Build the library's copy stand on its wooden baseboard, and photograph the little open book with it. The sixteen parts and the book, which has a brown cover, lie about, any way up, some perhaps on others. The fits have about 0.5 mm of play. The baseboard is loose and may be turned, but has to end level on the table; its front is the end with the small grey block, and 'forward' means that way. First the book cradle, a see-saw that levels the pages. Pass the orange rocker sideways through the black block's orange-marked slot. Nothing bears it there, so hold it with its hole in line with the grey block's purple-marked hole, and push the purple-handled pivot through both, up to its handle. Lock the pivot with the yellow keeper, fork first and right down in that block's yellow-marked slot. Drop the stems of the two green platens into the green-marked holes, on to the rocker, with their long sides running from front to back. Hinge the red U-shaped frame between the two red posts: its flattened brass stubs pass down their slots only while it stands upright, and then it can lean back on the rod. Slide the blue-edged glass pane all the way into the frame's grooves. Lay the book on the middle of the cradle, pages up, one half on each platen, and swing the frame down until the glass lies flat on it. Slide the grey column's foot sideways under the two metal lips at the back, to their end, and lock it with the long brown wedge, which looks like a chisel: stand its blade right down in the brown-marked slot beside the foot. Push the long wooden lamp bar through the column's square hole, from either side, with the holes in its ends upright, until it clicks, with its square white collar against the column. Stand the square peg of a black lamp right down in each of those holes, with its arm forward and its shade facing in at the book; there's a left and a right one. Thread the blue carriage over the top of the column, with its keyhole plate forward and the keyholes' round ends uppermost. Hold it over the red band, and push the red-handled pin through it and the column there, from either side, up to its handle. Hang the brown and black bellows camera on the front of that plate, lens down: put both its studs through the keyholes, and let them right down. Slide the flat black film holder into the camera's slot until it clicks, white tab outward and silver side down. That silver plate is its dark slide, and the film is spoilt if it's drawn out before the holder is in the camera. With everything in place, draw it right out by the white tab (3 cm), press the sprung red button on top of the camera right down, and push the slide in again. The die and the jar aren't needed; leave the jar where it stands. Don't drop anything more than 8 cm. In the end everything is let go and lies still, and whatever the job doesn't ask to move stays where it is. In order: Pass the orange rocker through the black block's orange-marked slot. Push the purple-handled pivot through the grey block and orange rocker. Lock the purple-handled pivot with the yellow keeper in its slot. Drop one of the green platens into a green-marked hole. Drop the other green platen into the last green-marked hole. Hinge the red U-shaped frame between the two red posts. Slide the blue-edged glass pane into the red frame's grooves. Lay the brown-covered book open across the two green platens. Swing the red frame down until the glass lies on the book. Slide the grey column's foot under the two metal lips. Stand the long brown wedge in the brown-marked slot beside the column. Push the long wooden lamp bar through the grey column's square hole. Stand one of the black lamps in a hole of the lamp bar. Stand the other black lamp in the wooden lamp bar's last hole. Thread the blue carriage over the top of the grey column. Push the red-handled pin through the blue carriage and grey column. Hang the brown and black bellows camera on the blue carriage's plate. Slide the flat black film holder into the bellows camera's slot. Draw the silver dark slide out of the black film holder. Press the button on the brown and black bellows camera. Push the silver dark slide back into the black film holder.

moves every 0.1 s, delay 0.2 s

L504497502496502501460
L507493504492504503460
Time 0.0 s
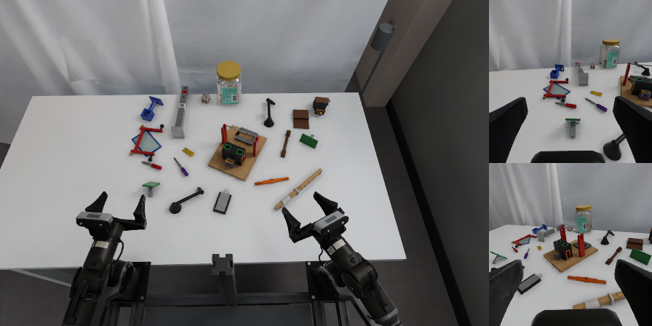C559 R541685333451513586587514548100 L420686337510517598600501490100

L513489511487507505460
L519486515483509507467
L524488521481511508480
L526491524480511509494
L529496527480512510500
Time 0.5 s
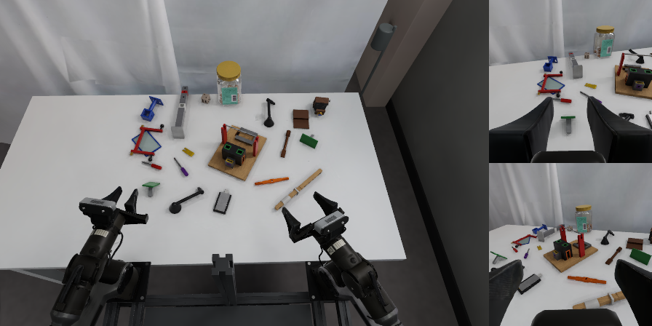C559 R541685333451513586587514548100 L424683341515532593598504483035

L532500528481512509500
L524502519487509506500
L525504518488508506500
L528507521486509507500
L525506520488508506500
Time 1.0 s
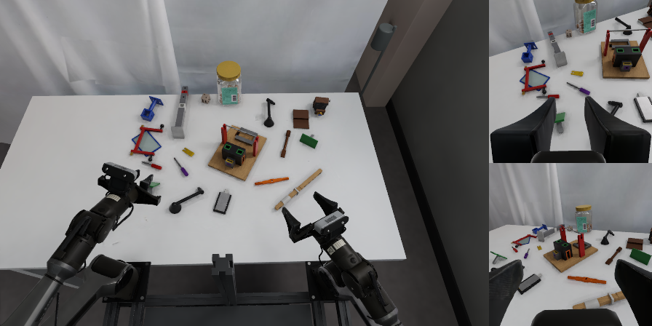C559 R541685333451513586587514548100 L435682351522556580594511466032

L527507520489509506500
L532510520488510506500
L532510519489510506500
L534512518489511506500
L536514518489511506500
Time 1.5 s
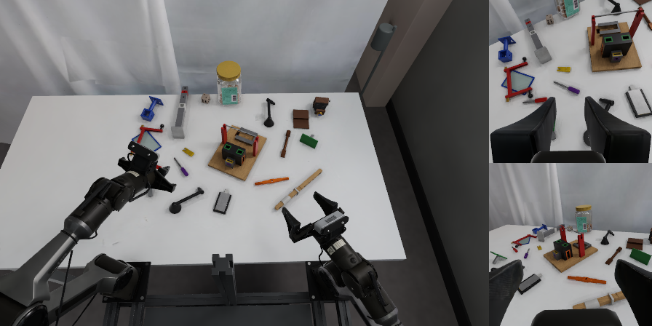C559 R541685333451513586587514548100 L446685360525571566588513454032

L537513517490511506500
L538515515490512506500
L539516513490512506500
L540517513490513506500
L541518510491513506500
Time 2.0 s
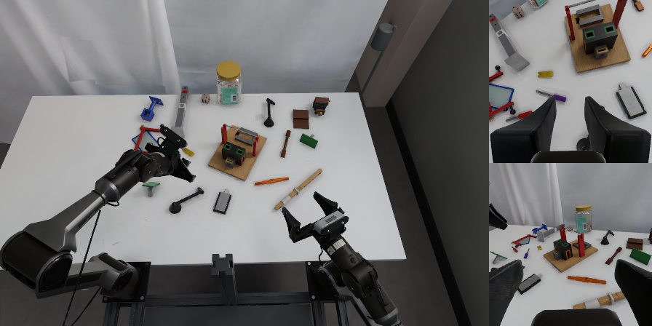C559 R541685333451513586587514548100 L460691369526582551578513439032

L542518508491514506500
L543518507491514506500
L543518504492514505500
L543519501492515505500
L543518500492515504500
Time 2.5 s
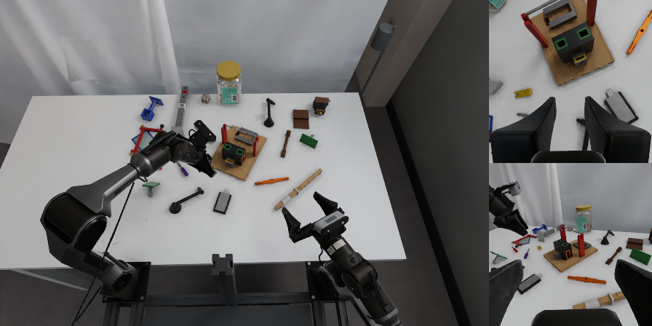C559 R541685333451513586587514548100 L476698374527589536564511424032

L543519497493515504500
L543520495493515504500
L542520493493515504500
L541521490493516504500
L540523488493516503500
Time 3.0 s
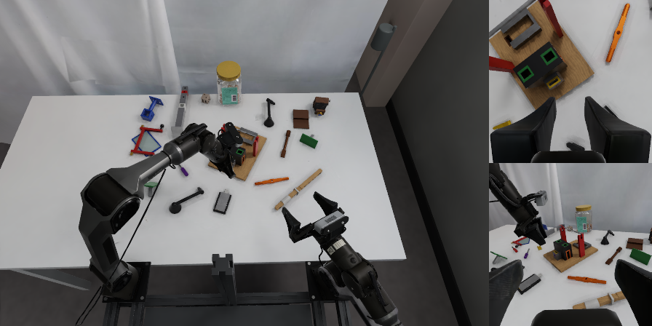C559 R541685333451513586587514548100 L493706375527593523547508412032

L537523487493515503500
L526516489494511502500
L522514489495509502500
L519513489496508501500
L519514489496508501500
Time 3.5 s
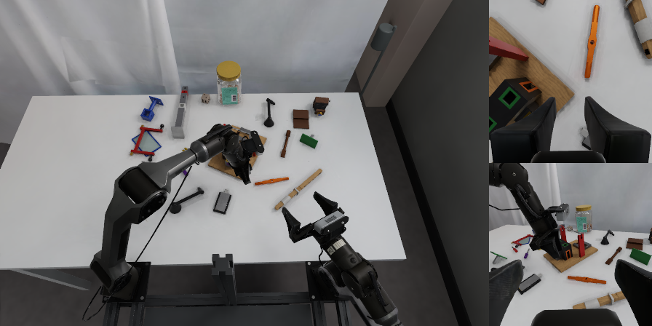C559 R541685333451513586587514548100 L507715373526596511530503405032

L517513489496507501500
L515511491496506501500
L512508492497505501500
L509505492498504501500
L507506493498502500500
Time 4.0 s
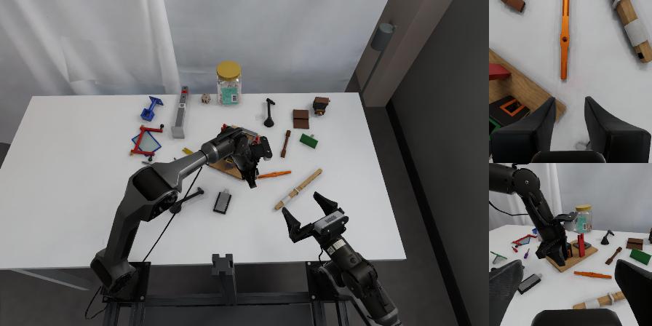C559 R541685333451513586587514548100 L513720371525597505521500402032

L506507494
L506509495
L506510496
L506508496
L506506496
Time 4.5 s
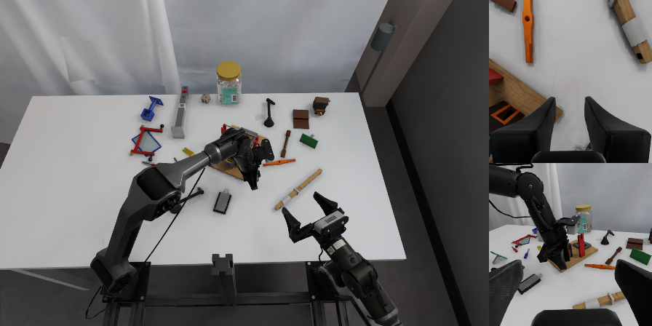C559 R541685333451513586587514548100 L514722370524597504520499402032

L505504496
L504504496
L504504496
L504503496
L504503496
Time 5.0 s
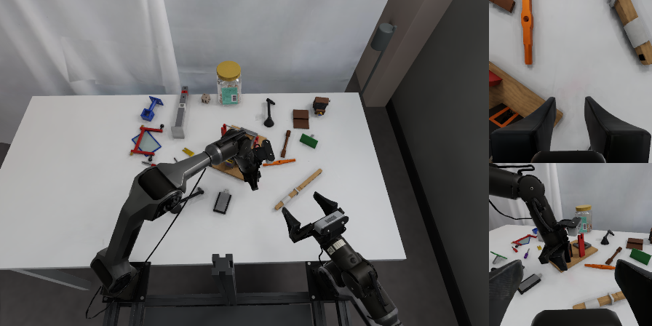C559 R541685333451513586587514548100 L514723370525597504520499402032

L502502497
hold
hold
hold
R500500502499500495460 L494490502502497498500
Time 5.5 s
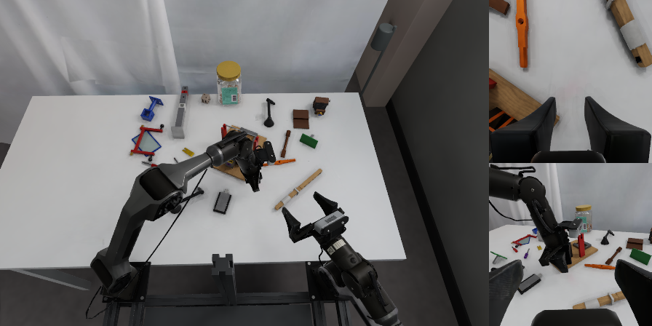C559 R541685333451513586587514548100 L515724369525597503519498402032

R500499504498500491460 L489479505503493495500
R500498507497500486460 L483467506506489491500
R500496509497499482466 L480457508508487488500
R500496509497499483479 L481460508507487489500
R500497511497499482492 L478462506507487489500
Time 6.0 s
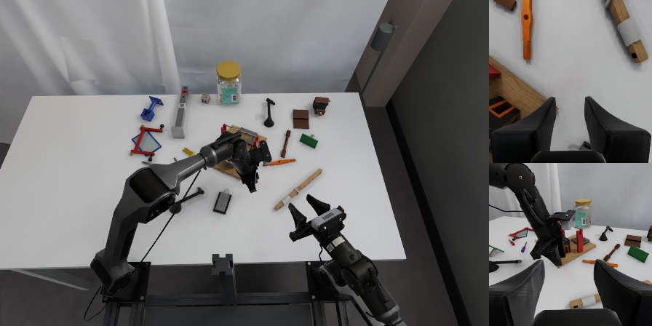C559 R540685334452521585588508548046 L512720368529595507524500403032

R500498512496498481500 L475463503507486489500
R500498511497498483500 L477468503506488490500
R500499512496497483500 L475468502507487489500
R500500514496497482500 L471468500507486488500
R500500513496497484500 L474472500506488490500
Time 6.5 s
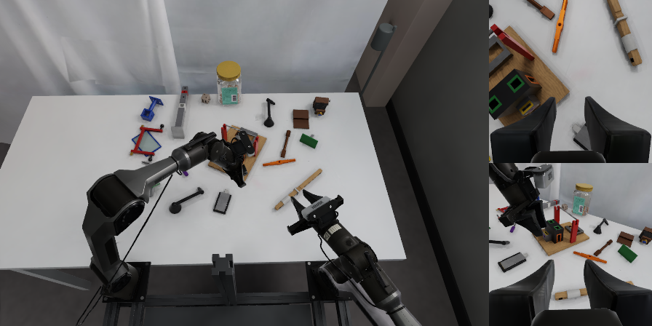C559 R540686338456537582586491550031 L503706369539589521539505408032

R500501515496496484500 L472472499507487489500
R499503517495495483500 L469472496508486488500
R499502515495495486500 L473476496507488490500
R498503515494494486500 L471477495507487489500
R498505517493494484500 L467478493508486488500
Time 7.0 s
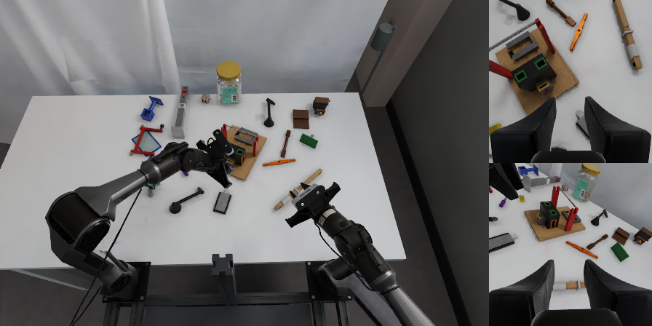C559 R539687343463552577579475555031 L491697366546581536553507416032

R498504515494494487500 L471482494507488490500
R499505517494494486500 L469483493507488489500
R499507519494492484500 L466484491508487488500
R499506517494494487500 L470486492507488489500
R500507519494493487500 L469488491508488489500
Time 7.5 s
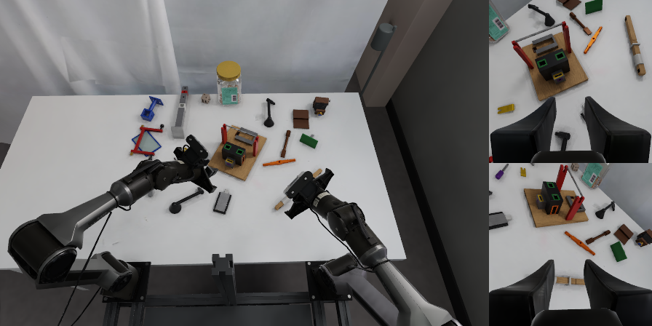C559 R538690349468565568569466565031 L478691362549571550566506425032

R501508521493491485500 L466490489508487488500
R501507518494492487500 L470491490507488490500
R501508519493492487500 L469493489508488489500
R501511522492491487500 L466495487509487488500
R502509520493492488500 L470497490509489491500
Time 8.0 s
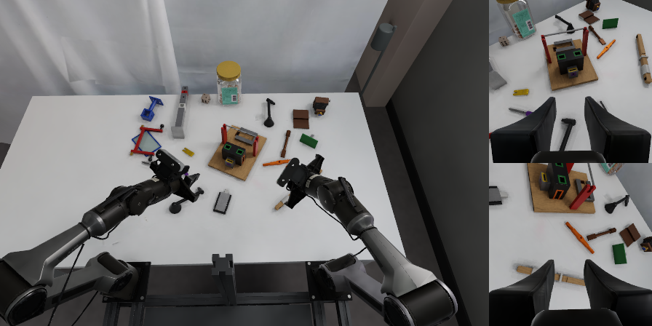C559 R538694356474577558555462575031 L465689356550559563578502437032

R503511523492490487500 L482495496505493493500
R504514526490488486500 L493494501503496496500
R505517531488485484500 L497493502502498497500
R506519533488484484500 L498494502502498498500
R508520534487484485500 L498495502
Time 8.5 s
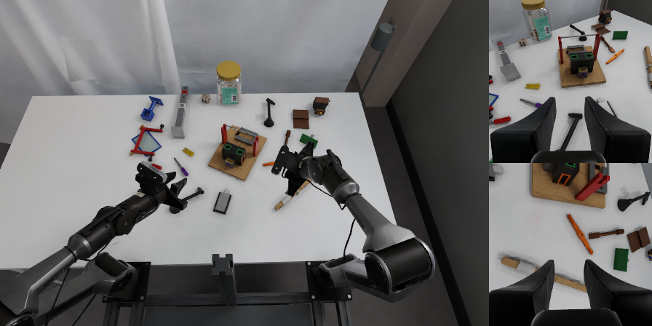C559 R538700365481588544538465586031 L457689352547551572583500445032

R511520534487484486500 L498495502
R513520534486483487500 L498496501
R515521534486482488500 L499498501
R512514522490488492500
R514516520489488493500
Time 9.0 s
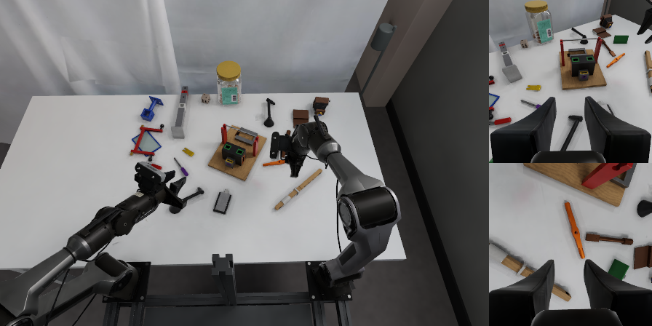C559 R541709380490597524511477597031 L457688353547549573584499446032

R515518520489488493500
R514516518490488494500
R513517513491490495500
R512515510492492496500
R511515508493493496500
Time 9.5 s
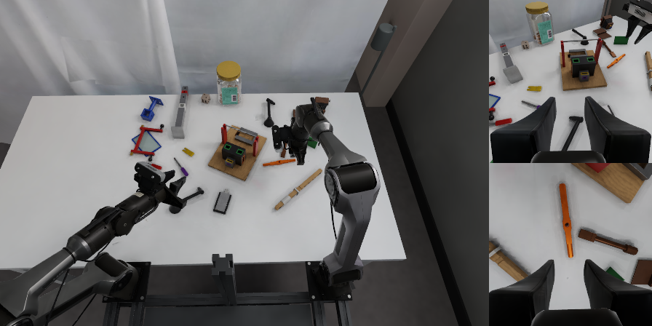C559 R545716389495599510494490599031 L457687353547549573584499446032

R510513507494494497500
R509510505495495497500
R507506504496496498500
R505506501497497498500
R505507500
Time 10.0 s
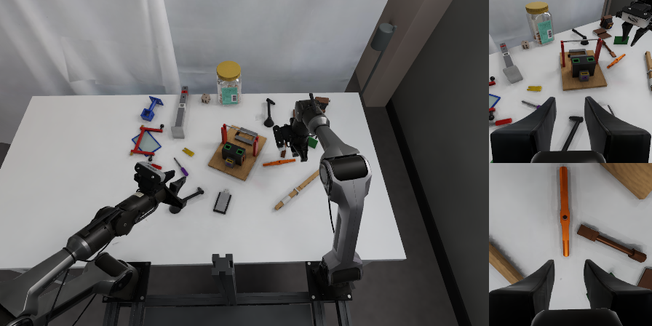C559 R547721392498600502485498599031 L457688353547549573584499446032

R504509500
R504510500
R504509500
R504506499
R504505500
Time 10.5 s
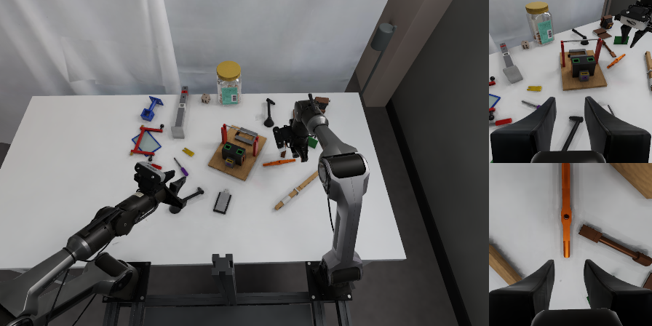C559 R548724392498600500484500599031 L457688353547549573584499446032

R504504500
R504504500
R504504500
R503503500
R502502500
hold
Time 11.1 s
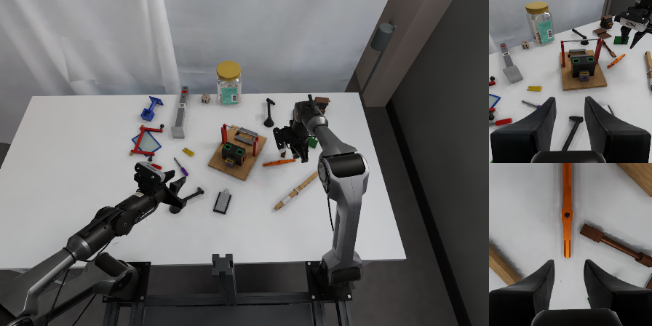C559 R548725392499600499483501599031 L457688353547549573584499446032

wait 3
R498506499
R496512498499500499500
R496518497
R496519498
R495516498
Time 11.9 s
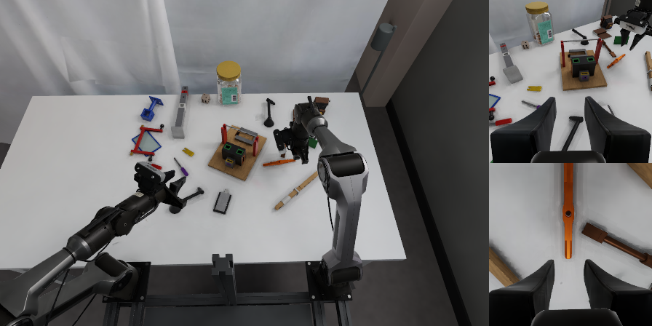C559 R549727392500600498483502599031 L457688353547549573584499446032

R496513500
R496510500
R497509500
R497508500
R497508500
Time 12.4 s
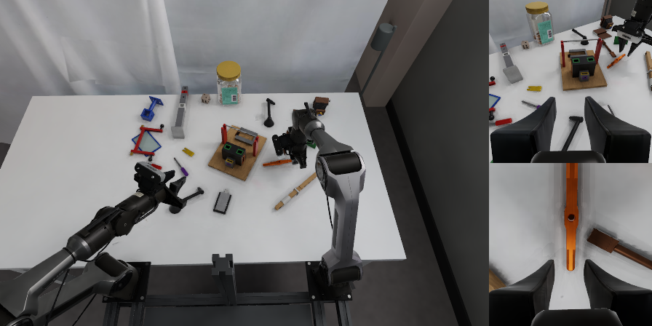C559 R549734391500600498483502598031 L457688353547549573584499446032

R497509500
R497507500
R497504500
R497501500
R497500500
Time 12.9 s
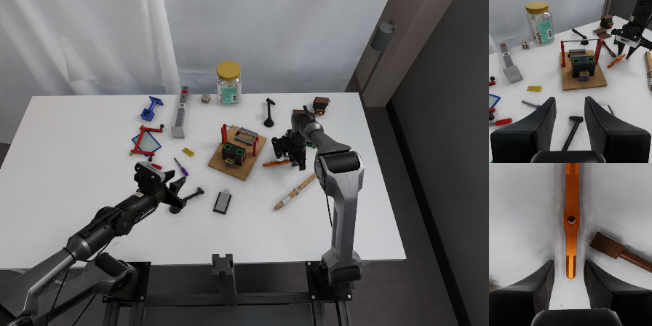C559 R549737391500600498483502598031 L457688353547549573584499446032

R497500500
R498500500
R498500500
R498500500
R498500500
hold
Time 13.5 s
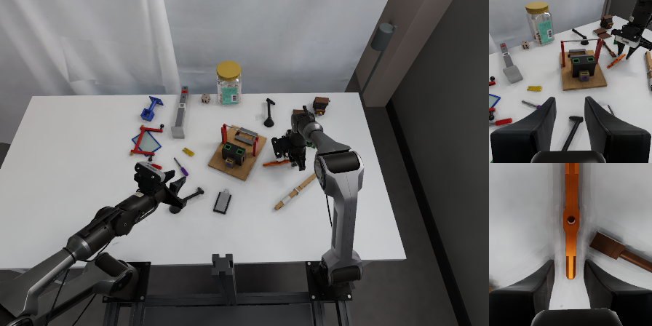C559 R549737391501600498483502599031 L457688353547549573584499446032

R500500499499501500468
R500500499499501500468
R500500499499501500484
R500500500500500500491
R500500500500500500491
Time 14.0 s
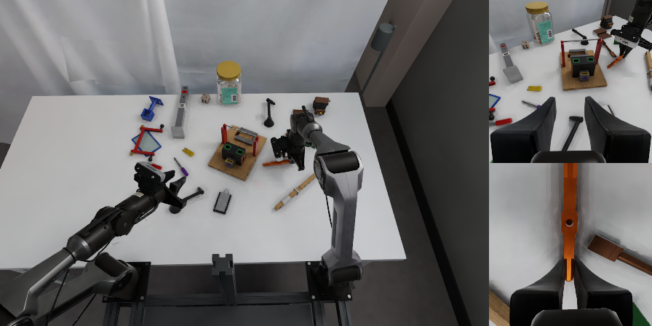C559 R548737391501600499483502599009 L457688353547549573584499446032

R500500500500500500491
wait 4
R500492501 L500498502497498497514
R500484501 L500497504494495494514
R500473501 L500492507491492489506
R499462501 L501488509488490485500
R496453499504499500491 L502488509486490484500
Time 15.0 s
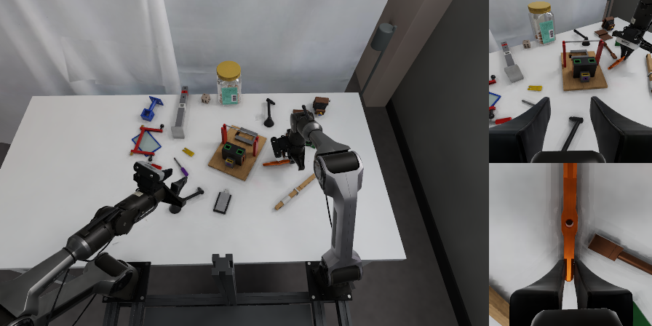C559 R548736391501600497483503599010 L456687354547548574586495449045

R493448497507498500491 L503489508486491485500
R492454496507498500491 L503491505489493487500
R492456493508498499491 L503492505490493488500
R492456490509498499491 L504491505490493488500
R491454487509497499491 L504491505489493488500
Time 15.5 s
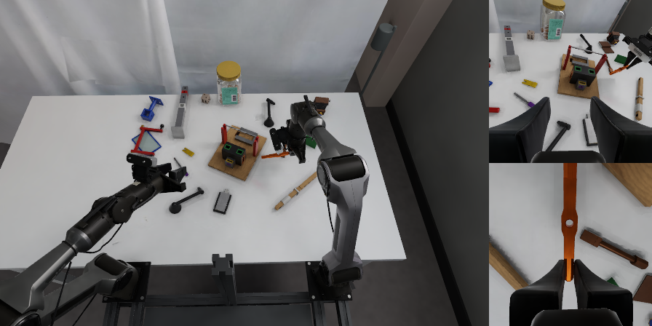C559 R545721391500600503482497598010 L456683357546550573589472463045

R495466490507498499491 L503493503492496492500
R493467492508498499491 L503494503493496493500
R491464492510498499491 L503493504492495492500
R488457492512497498491 L503491506491494489500
R492466494509497499491 L502494504493496492500
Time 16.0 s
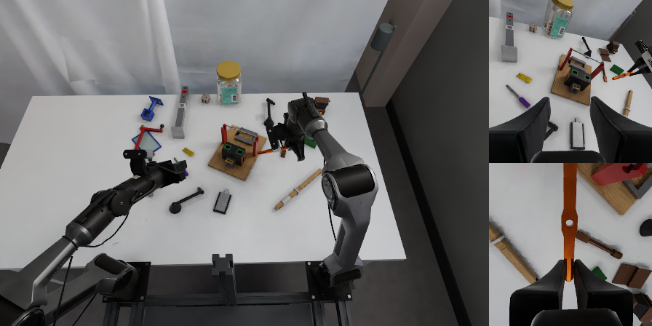C559 R541707388501599514478487597010 L457680359547552572587456475045

R491466496510497499491 L503494503493496492500
R489463496512497499491 L504493504492496491500
R486456496515497499491 L503490505491494489500
R489464497512498499491 L503492503493496492500
R489464498513497499491 L503492503492496491500
